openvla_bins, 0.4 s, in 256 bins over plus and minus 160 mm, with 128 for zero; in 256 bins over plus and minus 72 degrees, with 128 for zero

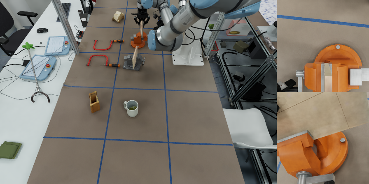R 118 -541 1519, -65 67 37, -6 -52 85, 30. L 31 -583 1401, 1 57 82, -100 6 -3, 31. Camera 998, 0 -57 -82

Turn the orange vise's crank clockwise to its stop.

155 86 112 128 128 128 141 129 112 76 128 128 128 141
